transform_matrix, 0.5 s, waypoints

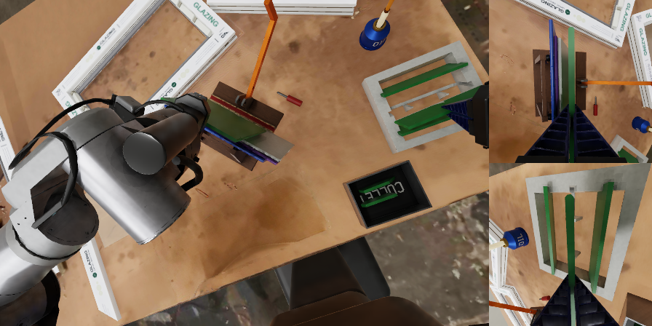R 276 -424 109, 53 0 -85, -85 3 -53, 7. L 450 46 239, 46 -5 -88, 55 -76 34, 7. Camera 258 -78 692, 16 17 -97, -39 -89 -22
right matrix: -0.021 -0.851 0.525 0.276 -1.000 0.028 0.005 -0.424 -0.018 -0.525 -0.851 0.109; gripper: 0.007
left matrix: 0.692 0.554 0.463 0.450 0.645 -0.762 -0.054 0.046 0.323 0.336 -0.885 0.239; gripper: 0.007

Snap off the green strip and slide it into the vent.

right matrix: -0.064 -0.859 0.508 0.286 -0.998 0.058 -0.029 -0.438 -0.005 -0.509 -0.861 0.090; gripper: 0.000
left matrix: 0.688 0.554 0.470 0.457 0.649 -0.759 -0.056 0.039 0.326 0.343 -0.881 0.212; gripper: 0.000
